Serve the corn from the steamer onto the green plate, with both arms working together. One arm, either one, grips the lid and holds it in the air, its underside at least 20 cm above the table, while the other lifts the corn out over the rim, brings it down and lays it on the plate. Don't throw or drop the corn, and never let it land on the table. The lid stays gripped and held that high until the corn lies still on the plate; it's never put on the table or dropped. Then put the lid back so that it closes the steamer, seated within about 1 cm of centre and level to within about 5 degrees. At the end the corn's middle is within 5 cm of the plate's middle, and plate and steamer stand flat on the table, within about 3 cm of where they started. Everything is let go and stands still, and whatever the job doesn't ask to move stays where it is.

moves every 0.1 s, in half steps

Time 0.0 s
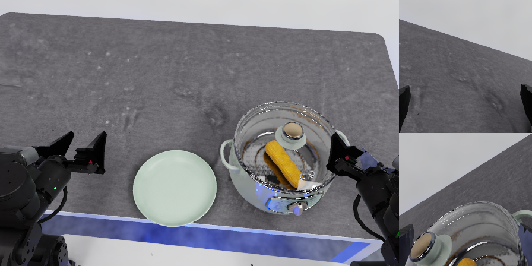C556 R574638338487518597580560500088 L448642344537512592586458471088

R488500501497492486500
R474502500494482474500
R462502501490472459500
R454504502487466449500
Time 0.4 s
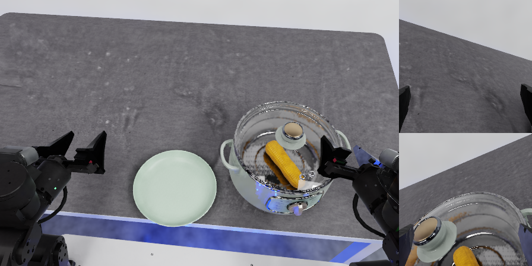C556 R569639338478526594589544508088 L448642344537512592586458471088

R450506500487462443500
R450506500487462441500
R460506502489468447500
R466506501492472455500
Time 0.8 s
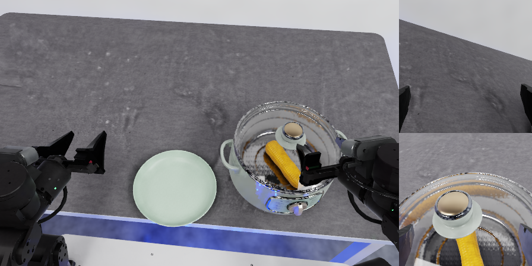C556 R558639339468543584595513530088 L448642344537512592586458471088

R476506500493480464500
R482504502496486472500
R494502503497494486500
hold
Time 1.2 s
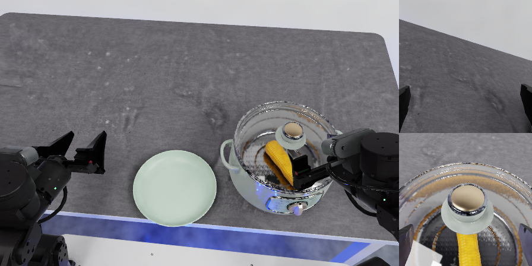C556 R555640338467550580593500538088 L448642344537512592586458471088

hold
hold
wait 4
R493512517
R487524535
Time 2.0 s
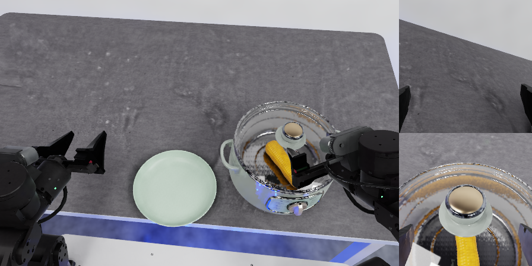C556 R554642341468551580593500537088 L448642344537512592586458471088

R482528546
R480520548
R482512544504500502486
R483508538504500502486
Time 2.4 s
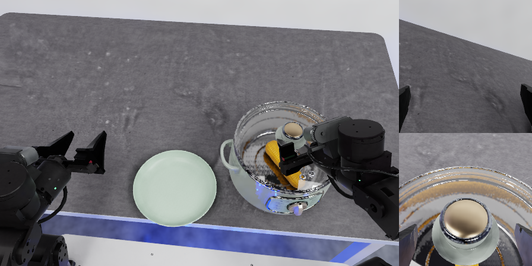C556 R551646349468552579593500537078 L448642344537512592586458471088

R487502529504500502483
R490500523502500500489
R495496514502500500494
R499496506
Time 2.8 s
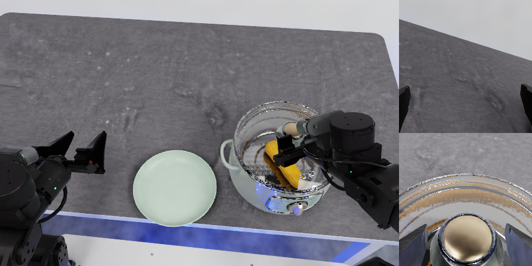C556 R550647352468551580593500538064 L448642344537512592586458471088

hold
hold
hold
R500498502502500500460
R500498502502500500460
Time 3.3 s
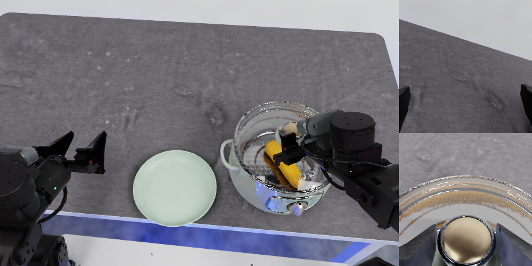C556 R550647353468551580593500538049 L448642344537512592586458471088

R500498500502500500460
R500498500502500500460
R498494500502500502460
R498490502
R498484502506500501490
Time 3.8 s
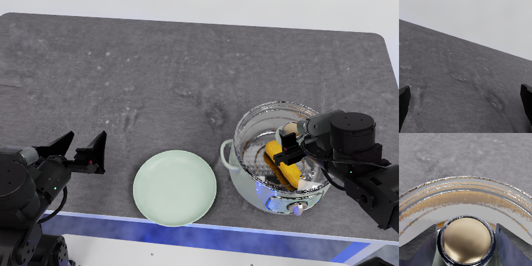C556 R550646353468550580593499537048 L448642344537512592586458471088

R498478502508500503490
R498470502506500503460 L528500500494500501500
R496462504506500503460 L558502501488500501500
R496442502506498503460 L581500505484496503500
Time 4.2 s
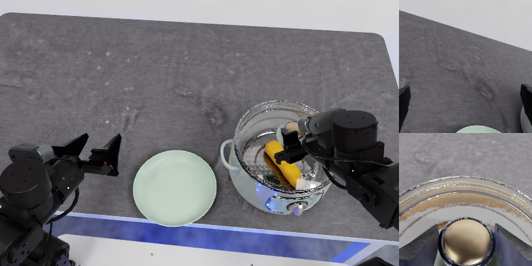C556 R550644352469551580593499537046 L458643343541519589586458470088

R496426502506498503490 L593496508482492502500
R512400517506504503490 L607492509482490500500
R529384528504510504490 L615492508480490498500
R558398545504520502490 L619494508478492498500
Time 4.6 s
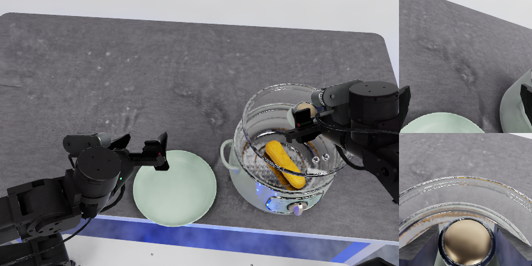C556 R554629356473553581595500533045 L481643344538533586588458477088

R577418555504524502490 L621496505476496498500
R592446564504530502490 L621502503476498500500
R596458570506530501490 L621506501474498502500
R597464572510530501490 L621508501474496502500
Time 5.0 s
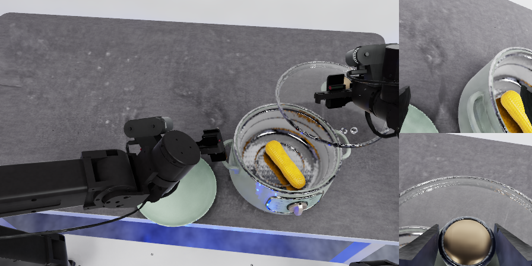C556 R573624367490556582599500512045 L506642345538547580588456484088

R597468574512530501490 L623508501474498502500
R588466571514528501490 L622512499472500504500
R584464569514526501490 L622512497472500506500
R574462560514522501490 L618516496472500506500
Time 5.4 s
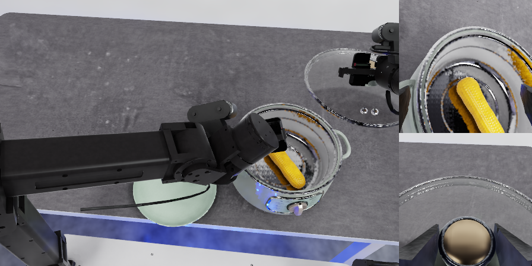C556 R590624379506557582600499494045 L532642345538559571589455491088

R563464553514520501490 L612518496474500506500
R548466542514516499490 L596518498477500508500
R537466537514514499490 L580518495479500508500
R522464524514508501490 L558518495485500507500
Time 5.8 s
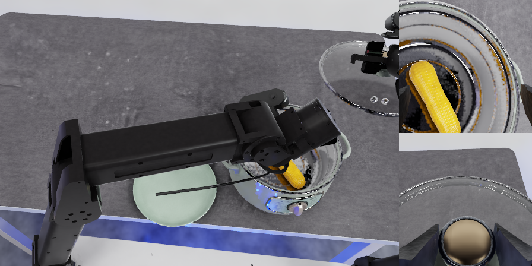C556 R599625385514557581599499484045 L551642345537569562589455496088

R510464517514504501490 L544520496489500507500
R501464512514500499490 L522518498493500507500
R499466512514500499490 L504518498495500507500
R499468512514500499490 L498514498
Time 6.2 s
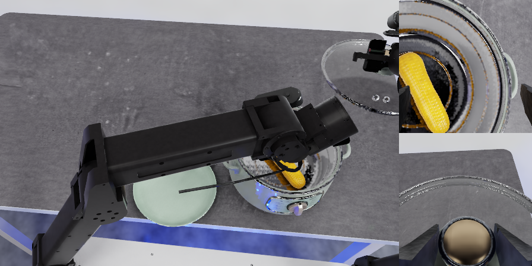C556 R600624385515556582599499483045 L555643345536572559590456498088

R501468512514500499490 L500512500
R501472508510500499490 L500514502
R500482504506500501490 L500514502
R500490502 L498510502
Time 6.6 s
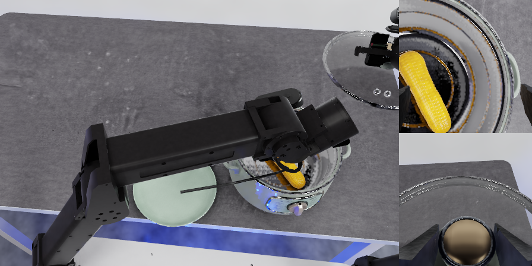C556 R600620386515552584599499483045 L555644345536573559590457498088

L498506502
hold
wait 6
L503524510498500504500
L504548522495498508500
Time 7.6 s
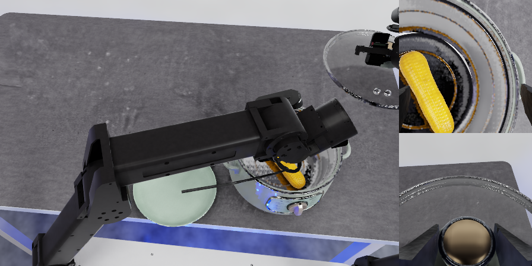C556 R600620386515552584599500483045 L555647346533574558591459499088

L505572532491498513500
L505578534489498513500
L504576524489500515500
L503572516489502517500
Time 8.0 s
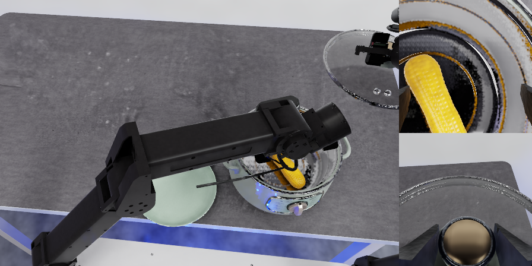C556 R600620386515552584599500483045 L556663352525581554595468504088

L500562504492502519500
L496558496492502519500
L493548493491502517500
L493542493493502515500
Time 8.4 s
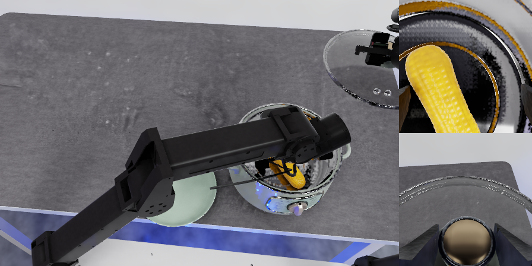C556 R600620386515552584599500483045 L556674352516586549597478505088

L493532495495502512500
L496526496495502510500
L498514496497502506460
L496508496498502504460
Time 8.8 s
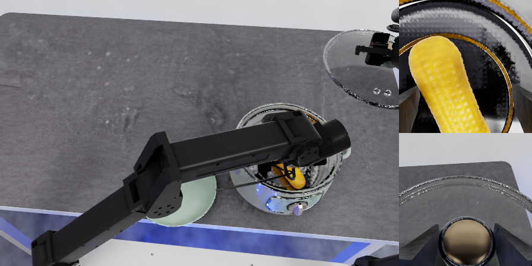C556 R600620386515552584599500483045 L555678352512587547598483505064

L498502498500500502460
L500500500500500502460
L500498500500500502460
L498500498500500502463
